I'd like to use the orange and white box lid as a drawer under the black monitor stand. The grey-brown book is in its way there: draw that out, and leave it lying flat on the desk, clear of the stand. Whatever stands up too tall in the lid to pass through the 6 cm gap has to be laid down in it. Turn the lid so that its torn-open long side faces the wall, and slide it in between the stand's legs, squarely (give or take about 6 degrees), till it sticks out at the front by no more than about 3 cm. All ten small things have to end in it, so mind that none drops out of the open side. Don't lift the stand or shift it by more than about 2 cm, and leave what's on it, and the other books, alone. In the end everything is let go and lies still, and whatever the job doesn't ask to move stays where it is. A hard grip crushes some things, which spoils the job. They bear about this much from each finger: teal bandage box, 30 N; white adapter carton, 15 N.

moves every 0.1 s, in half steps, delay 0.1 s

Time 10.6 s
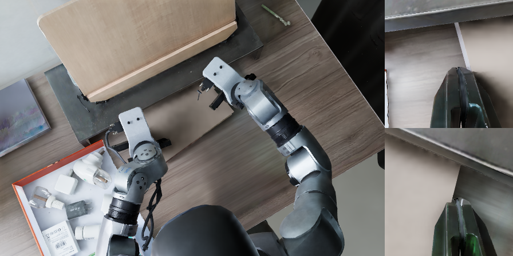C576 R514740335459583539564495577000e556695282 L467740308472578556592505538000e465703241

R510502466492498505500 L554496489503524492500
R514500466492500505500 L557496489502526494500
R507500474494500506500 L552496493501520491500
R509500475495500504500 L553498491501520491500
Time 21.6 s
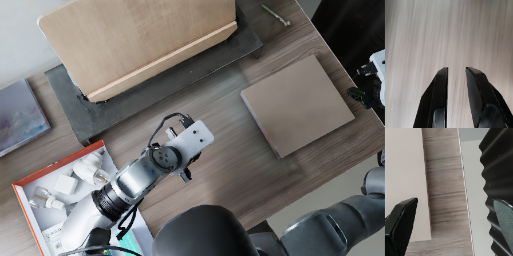C576 R595724332480585549593501537074e584678270 L502722295543583535558504419016e454684250

L464500494497502508500
L466498497500502507500
L466498497500500507500
L466498497500502507500
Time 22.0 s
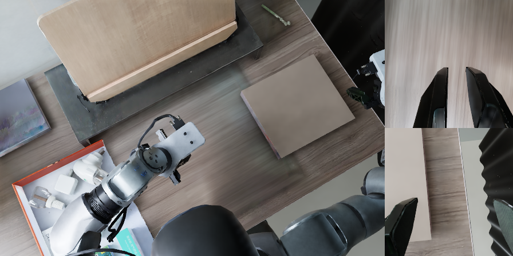C576 R595724332480585549593501537074e584678270 L496722294541585533557504418016e451681248

L464498496500502507500
L461498499499500509500
L463498498499500509500
L463498498499500509500
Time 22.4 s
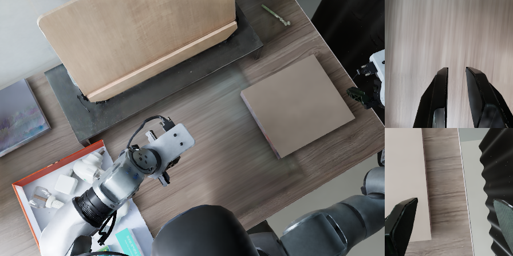C576 R595724332480585549593501537074e584678270 L491722292538587531557504418016e448679246

L462500497499502509500
L463498498500502507500
L463498498500502507500
L463498498500500507500
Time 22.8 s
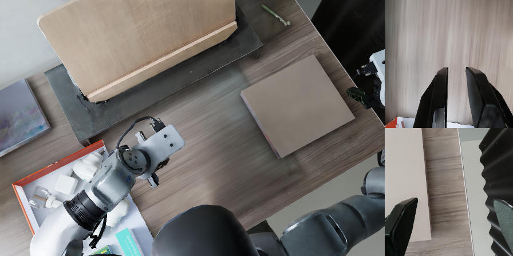C576 R595724332480585549593501537074e584678270 L485722291536589529556505417016e445676244

L463498498499500509500
L462498497499500509500
L462500497499502509500
L459500497500502507500
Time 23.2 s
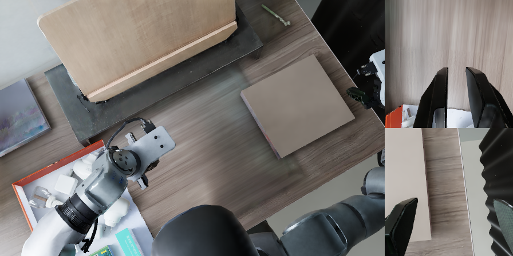C576 R595724332480585549593501537074e584678270 L479722290532591528555505417016e443674242

L461500499500502507500
L459498497500500507500
L462498500499500509500
L461498499501500510500
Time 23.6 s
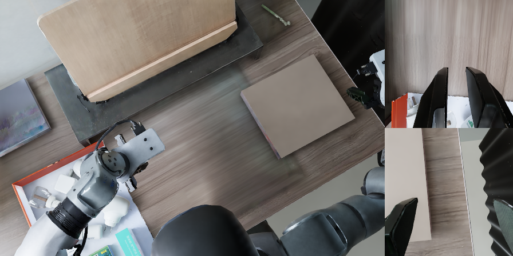C576 R595724332480585549593501537074e584678270 L474722289530592526554506416016e441672239

L461500499501500510500
L457500496499498509500
L459498497500500507500
L456498498499500509500
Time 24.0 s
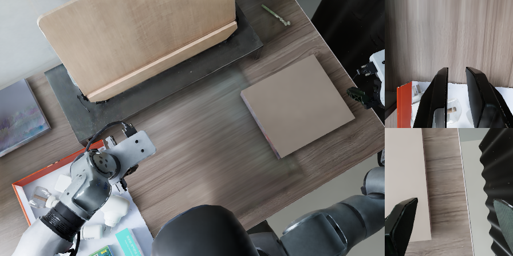C576 R595724332480585549593501537074e584678270 L468722288527593525553507415016e440670237

L456498498499500509500
L457500496499500509500
L457500496500498507500
L459500497500500507500
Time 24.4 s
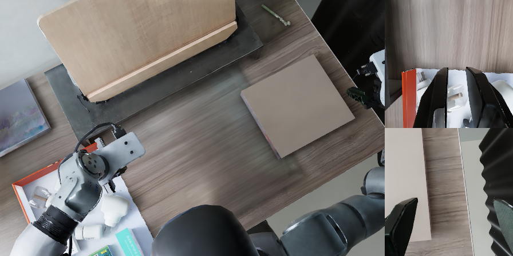C576 R595724332480585549593501537074e584678270 L462722286525594523552507415016e439668235

L459498497499500509500
L457498496499500509500
L456498495501498510500
L456500495499498509500
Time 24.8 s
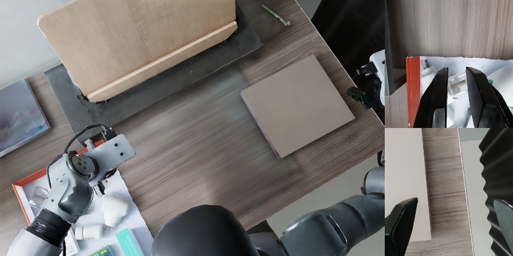C576 R595724332480585549593501537074e584678270 L457722285522595522551508415016e438667233

L456500495499500509500
L454500497499500509500
L454498497499500509500
L457500496499500509500
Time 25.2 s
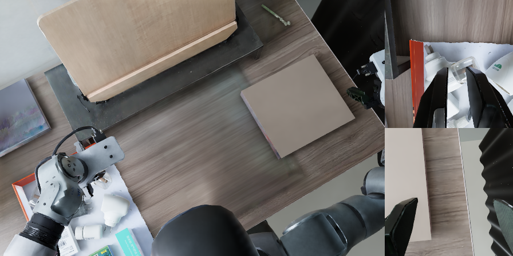C576 R595724332480585549593501537074e584678270 L451723284519596521550509414016e438667231

L454500497499498509500
L454502497499498509500
L454502497498498511500
L453502496498500511500
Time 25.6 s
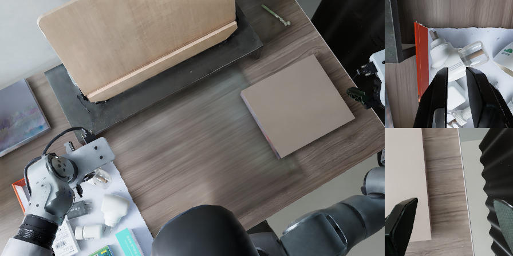C576 R595724332480585549593501537074e584678270 L446723284516597520550509414016e437667230

L453502496498500511500e497510493
L453500496499500509500e497510493
L456498498501498510500
L468496501500498507500
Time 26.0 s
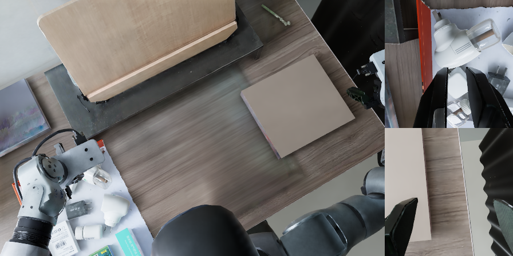C576 R595724332480585549593501537074e584678270 L440724283513597519548510413016e437668230

L470502502500498507500
L471506505498498506500
L472510506497500508500
L472510503497498508500
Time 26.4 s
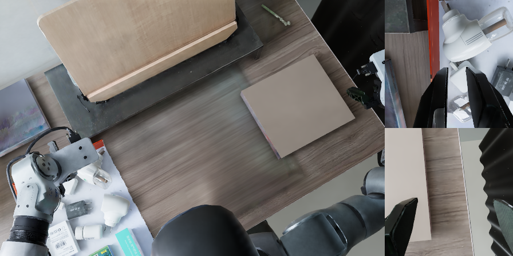C576 R595724332480585549593501537074e584678270 L437725284511598519548511413016e438668231

L472510503497498508500
L475508503498498506500
L477508502497498505500
L477508499497498505500
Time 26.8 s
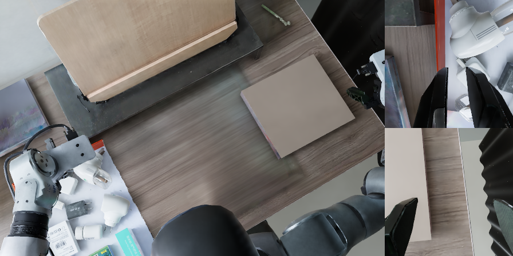C576 R595724332480585549593501537074e584678270 L434726286508598518547512413016e438669233

L478508500497498505500
L478506500498498506500
L481506500
L482506498
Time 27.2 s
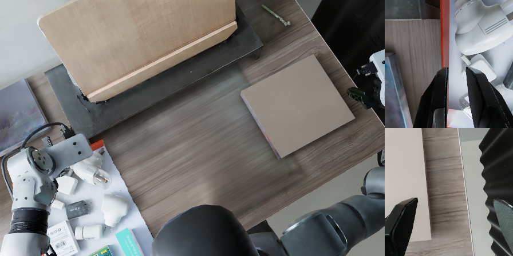C576 R595724332480585549593501537074e584678270 L432727287507598518547512413016e439670234

L482506498
L482506498497498505500
L482506498497500505500
L482506498497500505500
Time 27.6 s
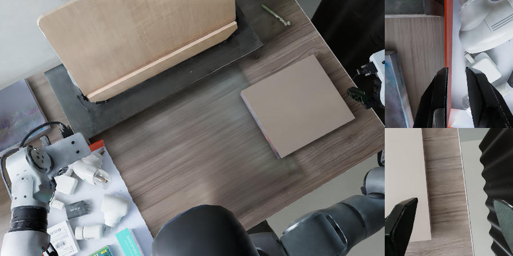C576 R595724332480585549593501537074e584678270 L431727287506598517547512412016e439670235

L482504498497498505500
L482504498497498505500
L482504498497498505500
L482504498
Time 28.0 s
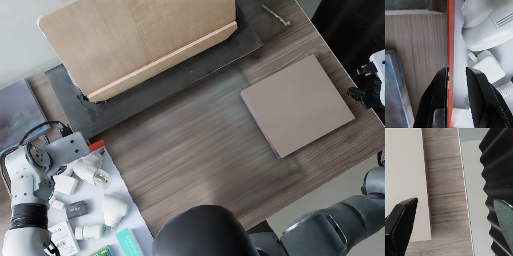C576 R595724332480585549593501537074e584678270 L430728288506598516546512412016e440671236

L484502499
L485502498
L488502497
L489500495
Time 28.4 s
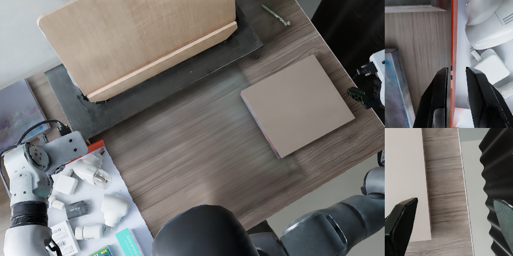C576 R595724332480585549593501537074e584678270 L429728288505599516546512412016e440671237

L492500495
L492500495
L490500496
L492500497
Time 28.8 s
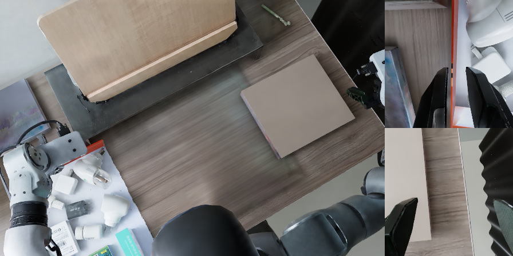C576 R595724332480585549593501537074e584678270 L428729288504599516546512412016e440671237

L497500498
hold
hold
L498510503
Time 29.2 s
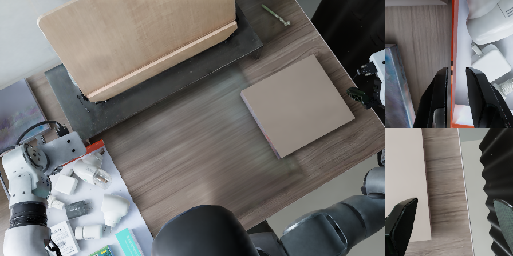C576 R595724332480585549593501537074e584678270 L428729287504599516547512412016e440672237

L496520507
L496530507
L494532506
L495534504
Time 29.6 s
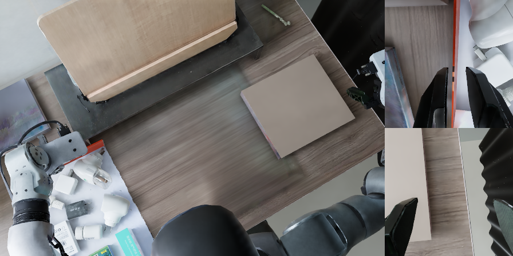C576 R595724332480585549593501537074e584678270 L427733288504599515547511412016e441674239

L498534503
L496534502
L496534502
L496526502
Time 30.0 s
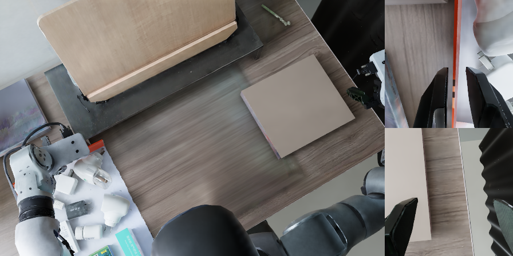C576 R595724332480585549593501537074e584678270 L427739289504599515547512412016e443677241

L497520501
L497518501
L500514500
L500510500
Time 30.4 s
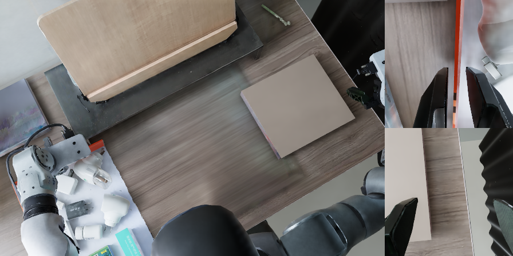C576 R595724332480585549593501537074e584678270 L427741289504599516547512412016e445679242

L498506499501500503483
L498504499499500502483
L501504498500500500493
L498504499502500501493
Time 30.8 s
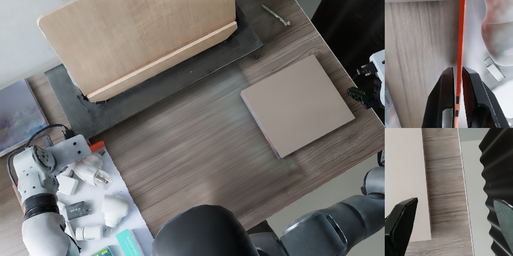C576 R595724332480585549593501537074e584678270 L427742289504599515547512412008e445679242

L500504500502500501493
L502498494494500498493
L505492489489500495493
L509488482484500492493
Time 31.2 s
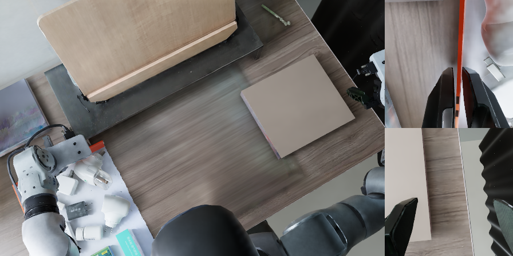C576 R595724332480585549593501537074e584678270 L427742288504599513547510412007e445679242

L512486481485500490494
L511484486488500492495
L511486490490500494500
L509488494494500494500
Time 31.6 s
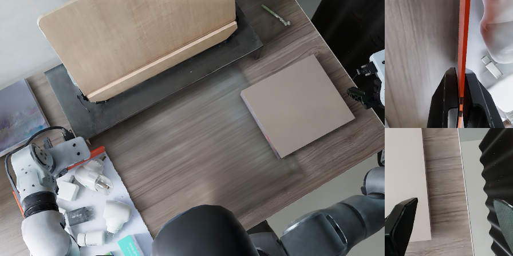C576 R595724332480585549593501537074e584678270 L428740284508600504547500412002e445679243

L508488495494500494500
L509488494494500494500
L511486490494502494499
L512486489493502493499
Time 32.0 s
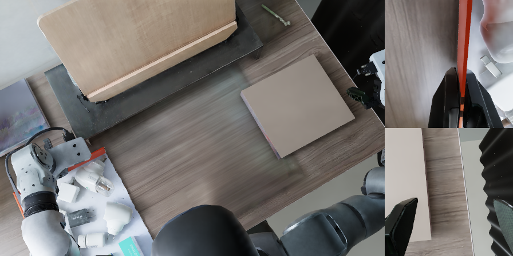C576 R595724332480585549593501537074e584678270 L428741284508600503547499412002e445678243

L512486489493500493499
L514486490494500491499
L514486493494500491499
L513486491493500493499
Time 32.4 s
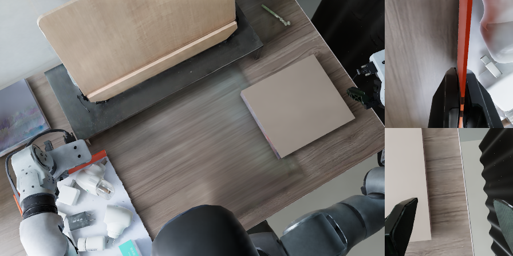C576 R595724332480585549593501537074e584678270 L429740282510600500547496412002e444678242

L513486491493500493499
L513486494495500492499
L512486493495500492499
L512486493495500492499
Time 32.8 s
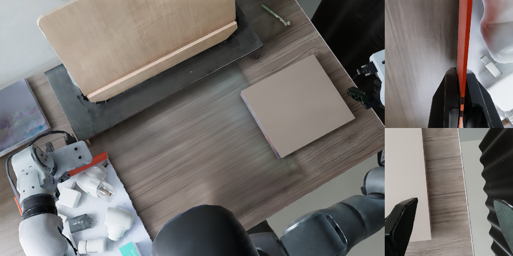C576 R595724332480585549593501537074e584678270 L430740281510599499547494412002e444678241

L513488491495500492499
L513488491494500494499
L513488491494500494499
L514488490494500494499
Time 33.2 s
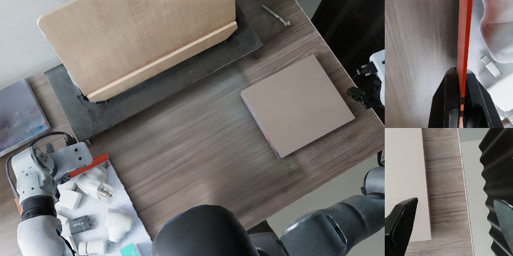C576 R595724332480585549593501537074e584678270 L431740280511599497546493412002e443677241

L510488492495500492499
L509488494497500493499
L508490498497500493499
L511490498497500493499
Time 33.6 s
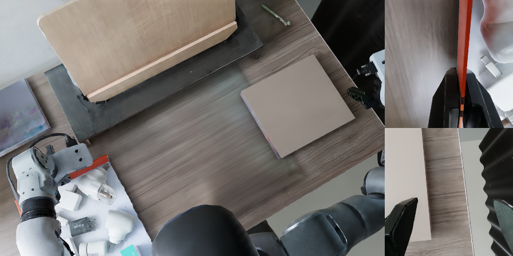C576 R595724332480585549593501537074e584678270 L430740279511599497547492412002e443677240

L510490499497500493499
L511490498497500493499
L508490498
L505492503
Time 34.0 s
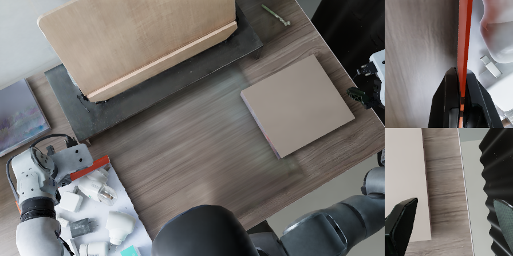C576 R595724332480585549593501537074e584678270 L432739279513599495546490412002e443677240

L501494503
hold
hold
hold
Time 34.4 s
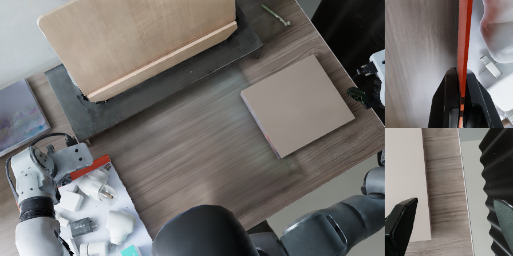C576 R595724332480585549593501537074e584678270 L432738279514599495547489412002e442676239

hold
L494500491503494502499
L486500481505486503499
L487502480507486504499
L491506477503480502499
L489506476503474502499
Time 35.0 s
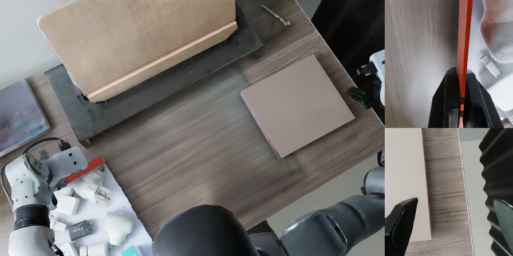C576 R595724332480585549593501537074e584678270 L429738276512599500553494416002e440675235

L487504475502470501499
L487504473503470502499
L488504471503468502499
L488504471503468502499
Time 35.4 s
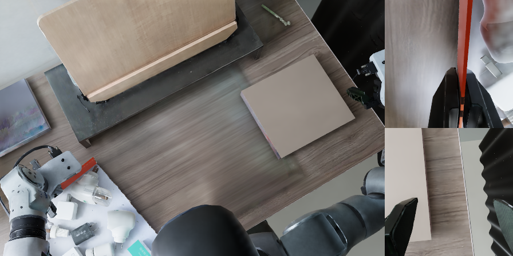C576 R595724332480585549593501537074e584678270 L426738272509599504568496427002e438674231

L489504472502470501499
L488504471500470500499
L487504468498470499499
L487504468498468499499
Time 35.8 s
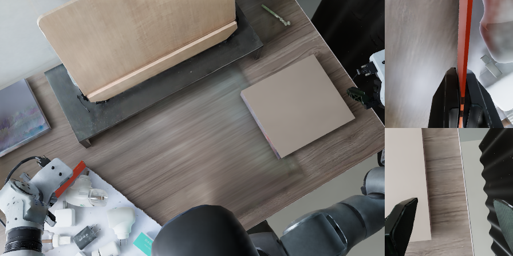C576 R595724332480585549593501537074e584678270 L424738267508600506580497440002e437673226

L487504468500468500499
L485504467500468500499
L491502477500480500499
L491502477500476500499
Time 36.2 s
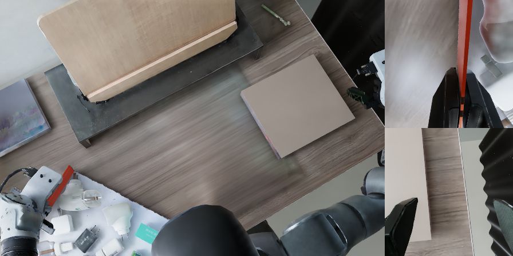C576 R595724332480585549593501537074e584678270 L421738262507600507589497455002e436673223

L487504475500472500499
L484504473498470499499
L488504478500466500499
L489502481500460500499
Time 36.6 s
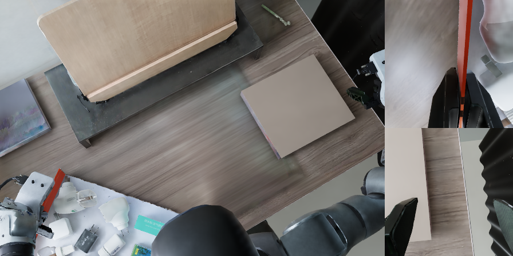C576 R595724332480585549593501537074e584678270 L419738259506600508595497469002e436673221

L496502481500454500499
L504502483499452497499e502518489
L509502482498450499499e501520487
L511498483500452500499
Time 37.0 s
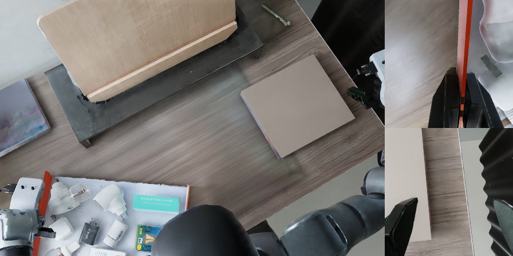C576 R595724332480585549593501537074e584678270 L419739255503600508600497497002e436674219

L510494485503456499499
L511496483501460498499
L506496487500468500499
L505496489500470500499
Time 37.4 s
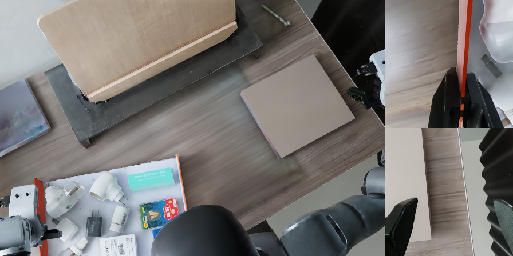C576 R595724332480585549593501537074e584678270 L420738253500600508598498521002e437677217

L508500488501470498499
L506500487501470498499
L507496493503476499499
L509496494504482498499e498490485
